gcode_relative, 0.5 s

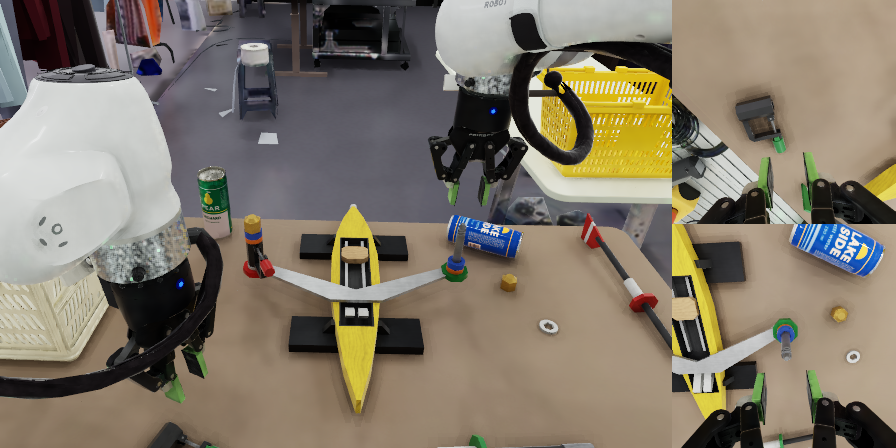R 572 -199 194, 1 0 -100, 1 -100 0, 41. L 285 164 114, -3 -8 -100, 89 -45 1, 31. Camera -93 -8 585, 83 1 -56, 2 -100 2

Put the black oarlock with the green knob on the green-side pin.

T1 G91 G1 X0.0 Y0.0 Z0.0 A0.0 B0.0 C0.0 S40.5
T2 G91 G1 X-13.7 Y-12.5 Z-21.1 A-0.5 B0.5 C2.1 S30.7
